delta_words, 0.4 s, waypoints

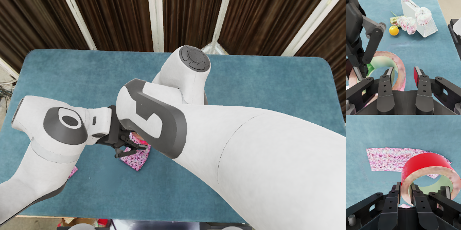R -73 672 260, -37 93 0, -2 0 -100, 15. L -86 669 171, 72 70 -1, -1 0 -100, 35. Camera 846, 1 94 35, 100 -1 0

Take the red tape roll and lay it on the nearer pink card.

R close 15 L right 3 down 7 away 11 cw 1 tipleft 1 open 1
